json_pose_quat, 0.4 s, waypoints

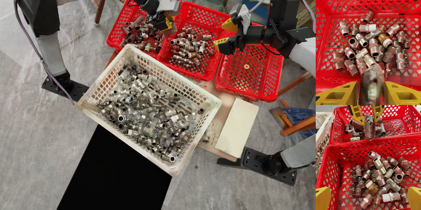R 344 -82 212, 6 87 -48, 99 -9 -5, 76. L 362 113 165, 14 -69 -71, -99 -10 -10, 25. Camera -127 -21 769, 26 9 -96, 36 -93 1
{"right": {"position": [0.344, -0.082, 0.212], "rotation": [0.358, -0.646, -0.570, -0.360], "gripper": 0.076}, "left": {"position": [0.362, 0.113, 0.165], "rotation": [0.222, 0.673, -0.632, 0.312], "gripper": 0.025}}

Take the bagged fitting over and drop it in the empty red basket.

{"right": {"position": [0.350, -0.057, 0.216], "rotation": [0.375, -0.606, -0.597, -0.370], "gripper": 0.075}, "left": {"position": [0.347, 0.064, 0.196], "rotation": [0.333, 0.624, -0.616, 0.347], "gripper": 0.000}}
